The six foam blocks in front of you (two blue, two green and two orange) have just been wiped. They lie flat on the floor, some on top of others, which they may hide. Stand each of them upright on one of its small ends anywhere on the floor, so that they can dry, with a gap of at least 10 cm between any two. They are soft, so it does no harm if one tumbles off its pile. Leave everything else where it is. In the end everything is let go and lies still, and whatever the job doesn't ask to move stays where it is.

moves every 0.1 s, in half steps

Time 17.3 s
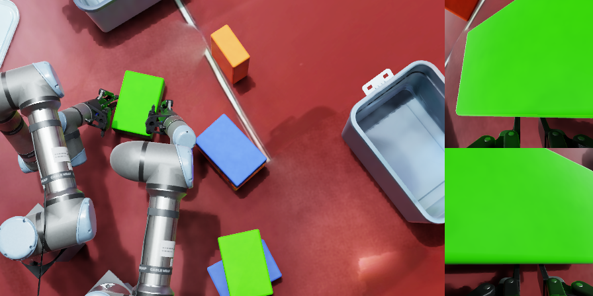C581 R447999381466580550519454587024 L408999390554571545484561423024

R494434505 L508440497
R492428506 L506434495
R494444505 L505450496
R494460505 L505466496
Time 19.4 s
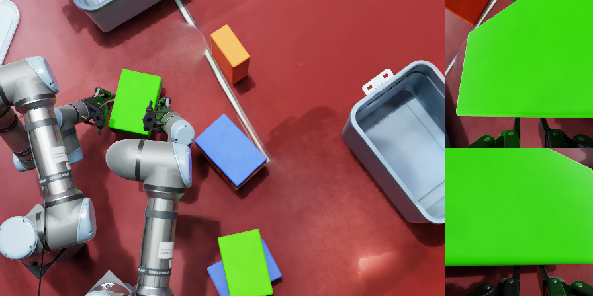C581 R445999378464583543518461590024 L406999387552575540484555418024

R433436422438484510500 L442444394436486507500
R426428413431482511500 L436438381430484509500
R423428405428482510500 L433438371426482507500
R421428402425480510500 L432438366426482507500
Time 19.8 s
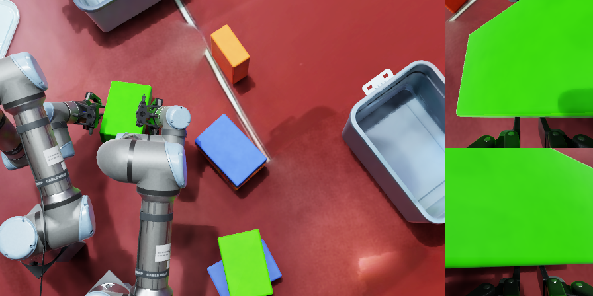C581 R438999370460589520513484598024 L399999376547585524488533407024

R421432399425480510500 L433442363425482505500
R420436397424480508500 L432444362424482504500
R420440397423480507500 L432450362421482503500
R419444396422482505500 L432454359420480502500
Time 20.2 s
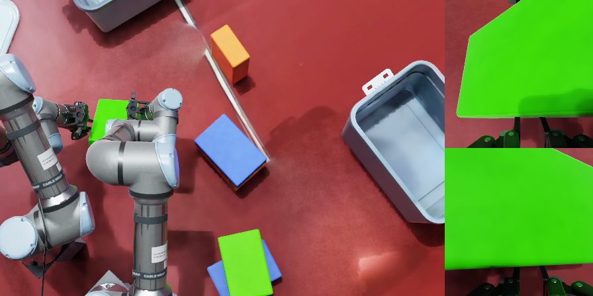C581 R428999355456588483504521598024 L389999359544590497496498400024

R419452396421482503500 L432462359418480500500
R419458396420482502500 L434468358417480498500
R419472396420482499500 L435480359416482497500
R419486396420482499500 L434492362416482494500
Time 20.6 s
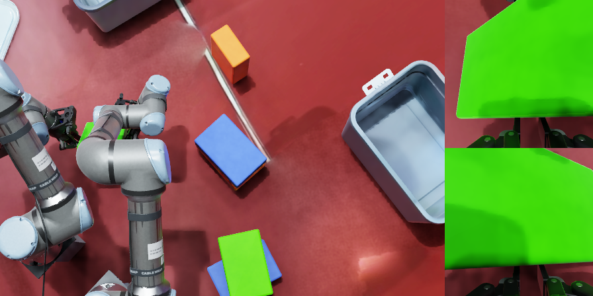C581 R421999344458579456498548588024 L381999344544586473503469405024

R419502393419482497500 L435504364418482493500
R421512394419482494500 L437516366417482491500
R428518404425484493500 L444522375424484491500
R434522412431486493500 L451526385430486489500
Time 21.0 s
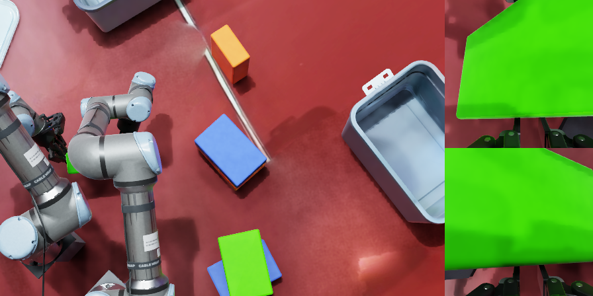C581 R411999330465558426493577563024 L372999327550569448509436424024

R447530434448490493500 L465534412447490492500
R460538452462494495500 L477540435460492492500
R472540471476498498500 L489542458475496496500
R481540484487500499500 L497542475485496496500
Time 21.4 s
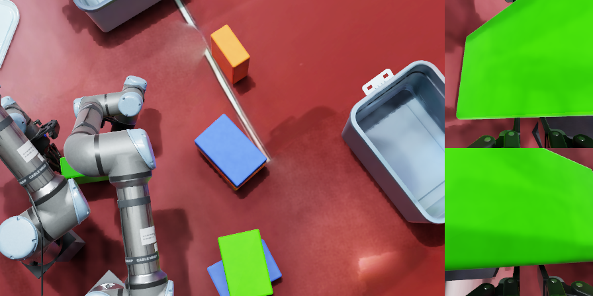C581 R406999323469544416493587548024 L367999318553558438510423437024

R485530493493500500500 L501532484490498497500
R489520498 L506522491
R491510501 L507512492
R491504501 L508506494
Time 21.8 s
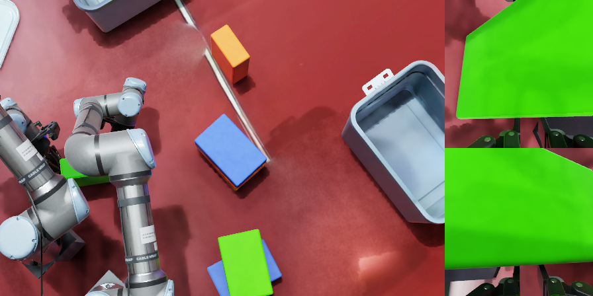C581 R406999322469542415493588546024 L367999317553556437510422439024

R494502502 L508502494
R494502502 L508502494
R494502502 L508500494
R494500502 L508500494
R494500502 L509500496
R494500502 L509500496
R494500502 L509500496
R494500502 L509500496
R494500502 L509500496
R494500502 L509500496
R508500504 L492500493
R525498507 L477498492
R545496504 L463488483500498500500
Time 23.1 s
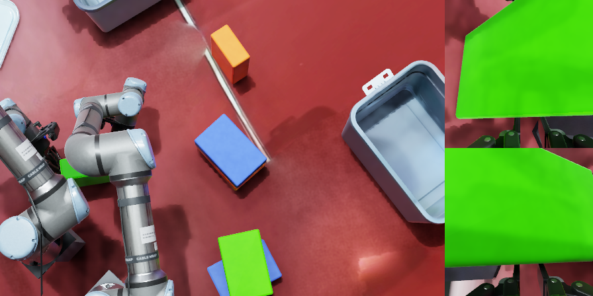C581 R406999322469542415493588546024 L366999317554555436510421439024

R563494501 L452478475500500503500
R585488485502500503500 L454444457499498508500
R599482470 L461412439496498515500
R617474454505502506500 L474380420495498521500
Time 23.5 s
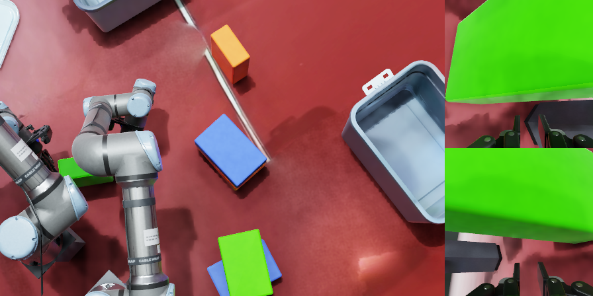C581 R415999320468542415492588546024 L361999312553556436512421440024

R632470443506502508500 L485358405493498525500
R644466432507502510500 L509346400494498526500
R653464425507502510500 L529340397494498529500
R660462421510502510500 L569354405496498528500
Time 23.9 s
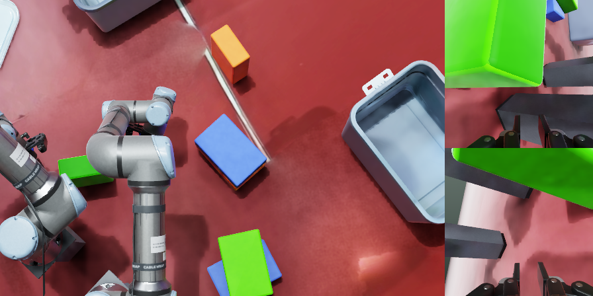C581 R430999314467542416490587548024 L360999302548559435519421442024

R662460417510502510500 L601370414497500527500
R660460418511502509500 L636402425499500523500
R658460417511502509500 L662430434500502520500
R652462419510502507500 L681462440501502514500
